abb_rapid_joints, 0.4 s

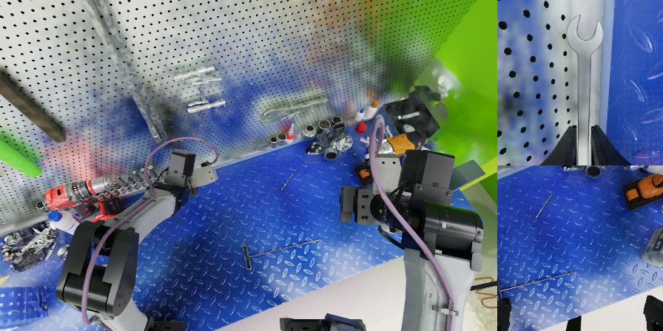R joints -13 74 90 -79 -7 -11, 272 -271 319, 46 2 -89, 0 -100 -2, 90. L joints -14 108 60 -7 -14 64, 441 170 69, 59 12 -80, -75 -27 -60, 9. Camera 71 -22 892, 44 -1 -90, 0 -100 1
T_ROB_R: MoveAbsJ [-12.9,74.1,90.4,-79.5,-7.0,-10.7], vmax, fine, tool0;
T_ROB_R: g_MoveTo 89.6;
T_ROB_L: MoveAbsJ [-13.5,107.6,59.6,-7.2,-14.4,63.6], vmax, fine, tool0;
T_ROB_L: g_MoveTo 9.1;

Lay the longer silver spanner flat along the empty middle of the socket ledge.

T_ROB_L: MoveAbsJ [-12.5,110.5,61.2,-5.2,-13.6,64.3], vmax, fine, tool0;
T_ROB_L: g_MoveTo 0.0;
